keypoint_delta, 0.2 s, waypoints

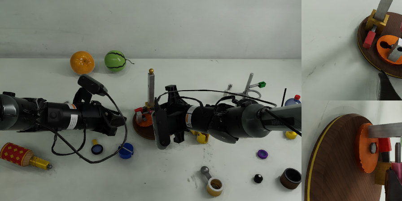R 21 477 484, -60 48 64, -18 -86 47, 10. L -78 471 450, 67 55 50, 66 -15 -73, 24. Camera 527, 1 67 74, 100 -1 0

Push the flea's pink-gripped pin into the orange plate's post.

R496500497499494504501502500 L500500500503499497497500503
